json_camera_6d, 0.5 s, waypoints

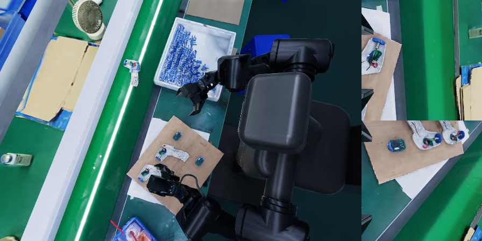R 14 -65 917, -56 49 67, -53 -83 16, 93. L -113 230 843, -68 -12 72, 36 -92 19, 74. Camera 1005, 0 -22 -97
{"right": {"position": [0.014, -0.065, 0.917], "rotation": [-0.635, 0.264, -0.726, -0.531, -0.831, 0.162], "gripper": 0.093}, "left": {"position": [-0.113, 0.230, 0.843], "rotation": [-0.641, -0.385, -0.664, 0.356, -0.916, 0.187], "gripper": 0.074}}

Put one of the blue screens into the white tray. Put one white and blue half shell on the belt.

{"right": {"position": [0.001, -0.010, 0.924], "rotation": [-0.601, 0.366, -0.710, -0.641, -0.752, 0.155], "gripper": 0.065}, "left": {"position": [-0.088, 0.241, 0.860], "rotation": [-0.714, -0.396, -0.577, 0.346, -0.916, 0.202], "gripper": 0.064}}
